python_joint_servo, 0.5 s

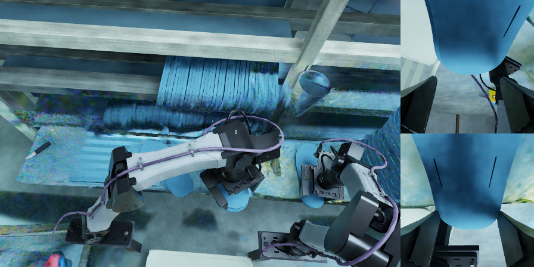R joints -28 76 37 -42 -4 -24, 167 -398 32, 16 0 -99, -7 -100 -1, 78. L joints -70 123 127 -91 4 -106, 100 -108 192, -6 -8 -100, 58 -82 3, 87. Camera -93 1 858, 50 1 -87, 7 -100 3
right.servo_j([-0.485, 1.335, 0.649, -0.736, -0.074, -0.411])
right.gripper.move(0.078)
left.servo_j([-1.229, 2.142, 2.217, -1.589, 0.078, -1.843])
left.gripper.move(0.087)

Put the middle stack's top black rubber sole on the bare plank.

right.servo_j([-0.477, 1.360, 0.615, -0.678, -0.070, -0.404])
right.gripper.move(0.038)
left.servo_j([-1.247, 2.200, 2.263, -1.592, 0.083, -1.798])
